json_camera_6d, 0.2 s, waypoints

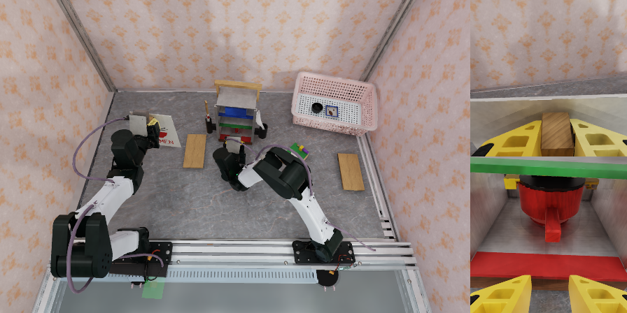R -1 -57 1078, 12 -70 71, 99 8 -8, 27. L -287 -118 889, 13 -77 63, 99 11 -6, 18. Camera 939, 1 -50 -86
{"right": {"position": [-0.001, -0.057, 1.078], "rotation": [-0.003, -0.715, -0.700, 0.993, 0.079, -0.085], "gripper": 0.027}, "left": {"position": [-0.287, -0.118, 0.889], "rotation": [0.025, -0.630, -0.776, 0.992, 0.115, -0.061], "gripper": 0.018}}

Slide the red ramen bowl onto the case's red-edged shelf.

{"right": {"position": [0.000, -0.056, 1.054], "rotation": [0.034, -0.702, -0.712, 0.993, 0.106, -0.058], "gripper": 0.028}, "left": {"position": [-0.287, -0.119, 0.889], "rotation": [0.025, -0.630, -0.776, 0.992, 0.114, -0.060], "gripper": 0.000}}
